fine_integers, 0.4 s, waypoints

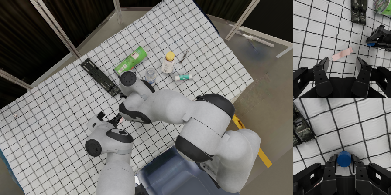R 515 -69 23, 0 0 -100, -30 -95 0, 27. L 438 81 107, 27 -32 -91, 18 -91 38, 56. Camera 246 14 1299, 17 -11 -98, -56 -83 0
51513,-6894,2261,-31003,4824,47,2704,43762,8099,10744,27386,3217,3340,5621

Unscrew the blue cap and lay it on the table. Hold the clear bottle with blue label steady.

51513,-6894,2261,-31003,4824,47,4396,43891,7998,10645,27399,3205,3322,5628
